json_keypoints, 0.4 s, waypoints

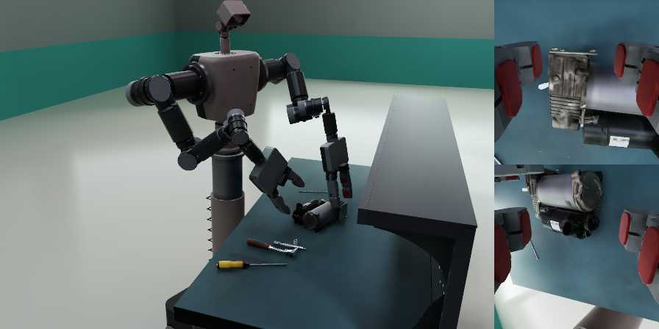R 379 -21 157, 6 67 -74, -1 -74 -67, 106. L 475 200 97, 21 7 -98, 2 -100 -7, 90. Base. Camera 1311 -1340 883, -62 70 -34, 75 66 0
{"right": {"points": [371.6, -101.2, 245.5, 380.1, 25.9, 199.1, 378.6, -67.4, 114.4]}, "left": {"points": [450.1, 191.6, 213.8, 476.0, 145.5, 93.0, 473.7, 254.9, 100.5]}, "base": [0.0, 0.0, 0.000]}

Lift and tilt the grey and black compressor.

{"right": {"points": [371.5, -101.1, 245.5, 380.1, 25.9, 199.0, 378.5, -67.4, 114.4]}, "left": {"points": [459.2, 195.9, 169.0, 485.2, 149.5, 48.1, 482.8, 259.5, 55.6]}, "base": [-0.2, 0.0, 0.000]}
